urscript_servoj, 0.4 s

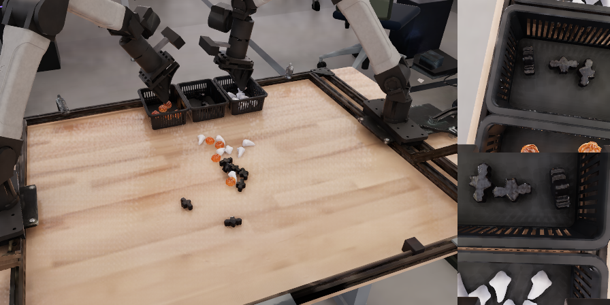R joints -42 128 97 -51 -12 -48, 321 -172 38, -2 25 -97, 100 1 -2, 14. L joints 38 130 97 -30 20 31, 322 68 44, 5 -56 -83, -99 -12 2, 30. Camera -727 264 595, 77 -29 -57, -35 -94 0
servoj([-0.7370, 2.2384, 1.7009, -0.8840, -0.2016, -0.8326]) # right
rq_move(206) # right
servoj([0.6641, 2.2629, 1.6953, -0.5165, 0.3512, 0.5429]) # left
rq_move(150) # left

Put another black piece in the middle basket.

servoj([-0.7358, 2.2063, 1.7349, -0.8998, -0.2130, -0.8481]) # right
rq_move(166) # right
servoj([0.5545, 1.9774, 1.6016, -0.7630, 0.4097, 0.7117]) # left
